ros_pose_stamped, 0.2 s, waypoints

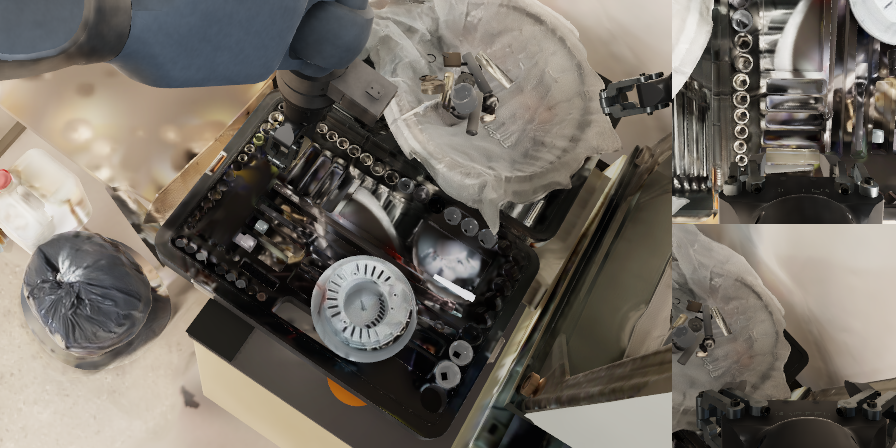R 674 -265 231, 54 -8 -84, 43 -83 36, 103. L 554 100 16, 0 0 -100, -96 27 0, 58. Camera 143 51 870, 36 -4 -93, 29 -95 15
right_pose: {position: {x: 0.6738, y: -0.2651, z: 0.2311}, orientation: {x: 0.921, y: 0.266, z: 0.259, w: 0.120}}
right_gripper: {position: 0.1032}
left_pose: {position: {x: 0.5536, y: 0.0999, z: 0.0164}, orientation: {x: -0.602, y: 0.798, z: -0.001, w: 0.002}}
left_gripper: {position: 0.0581}

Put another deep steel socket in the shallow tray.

right_pose: {position: {x: 0.6736, y: -0.2649, z: 0.2309}, orientation: {x: 0.921, y: 0.267, z: 0.258, w: 0.121}}
left_pose: {position: {x: 0.5535, y: 0.0981, z: 0.0047}, orientation: {x: -0.602, y: 0.798, z: -0.002, w: 0.001}}
left_gripper: {position: 0.0457}
